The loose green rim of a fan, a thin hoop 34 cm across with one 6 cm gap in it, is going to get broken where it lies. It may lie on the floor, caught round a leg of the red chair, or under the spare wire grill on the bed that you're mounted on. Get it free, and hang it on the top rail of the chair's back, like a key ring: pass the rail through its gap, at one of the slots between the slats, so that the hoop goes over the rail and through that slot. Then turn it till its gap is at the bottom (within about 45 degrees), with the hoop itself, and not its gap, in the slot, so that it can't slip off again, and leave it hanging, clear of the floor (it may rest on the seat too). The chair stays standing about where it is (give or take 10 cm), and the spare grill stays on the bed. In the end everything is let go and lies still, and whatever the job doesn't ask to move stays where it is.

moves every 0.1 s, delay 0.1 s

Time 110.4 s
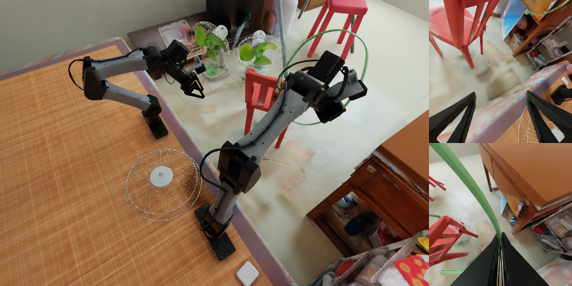C557 R595629364579560514517502401005 L484669429576562484508465407085

R514459512515519477496 L497466519526507477500
R511469511512516481496 L498469513523507480500
R508474509510514483496 L500472509520506483500
R506477506509512485496 L501476506517506485500
R504478505509511486496 L501476507516504486500
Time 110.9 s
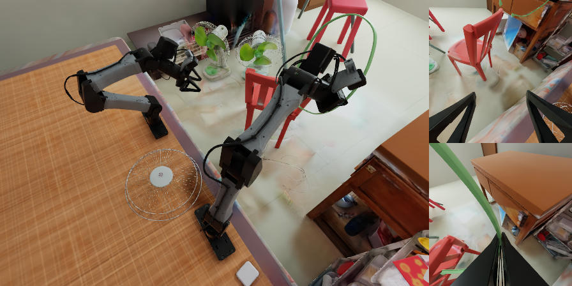C557 R598623369588546506504506400005 L481664435585552493500486401085

R503481505509510488496 L501476506514504487500
R502485504508508490496 L503477504511503489500
R502488503507506492496 L503479502509503490500
R501487501507505493496 L504480501507502490500
R501487501507504494496 L504480501507502491500
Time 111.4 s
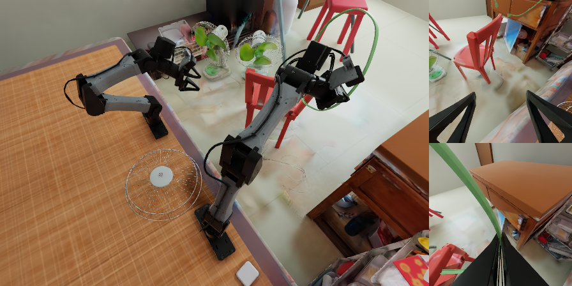C557 R599622370591540502499508400005 L480663437587549495498494400085

R501488501507504494496 L503480501506502491500
R500488501507504494496 L503483501506502492500
R500489501506503494496 L502486501504501494500
R500491501504502496496 L502491501503501496500
R499491499503501497496 L501495501
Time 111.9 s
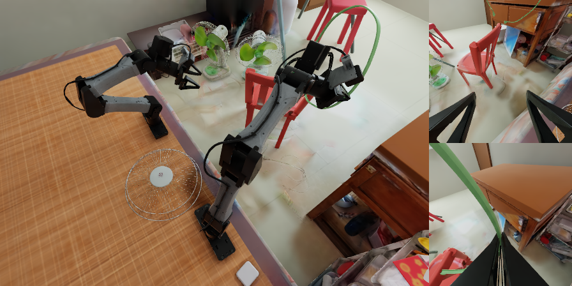C557 R600621371593537501496511401005 L481658437591542496496500400085

R499490497503501498496 L500498501
R498492498
R498493498
R498493498
R498494498
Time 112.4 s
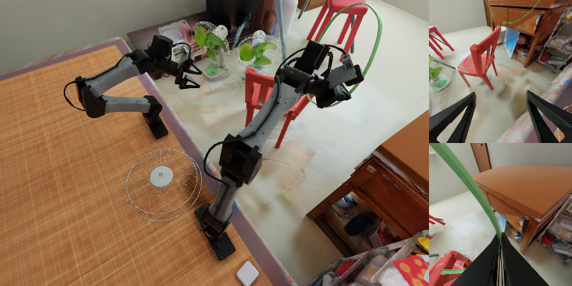C557 R600620371593536500495513401005 L481658437591541496496500400085

R498496498
R498499499
R499499499
R498499499
R499499499
hold
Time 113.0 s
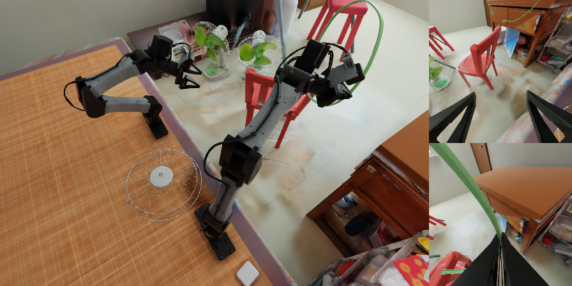C557 R600619371594535500495514401005 L481658437591541496496500400085

hold
hold
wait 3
R500511505498501500496
R500522511496503500496
R499533516494504500496
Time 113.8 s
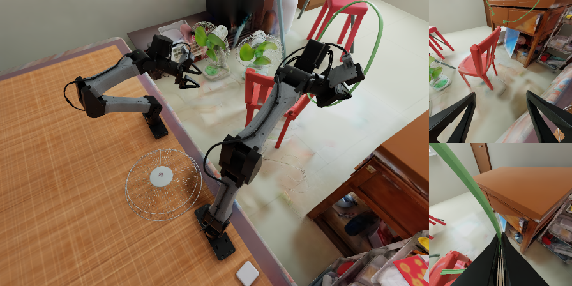C557 R599619371594535500495513401005 L481658437591541496496500400085

R499541518493505500496
R502544518493506500496
R504543517494506499496
R505543517494507499496
R505546517493506500496
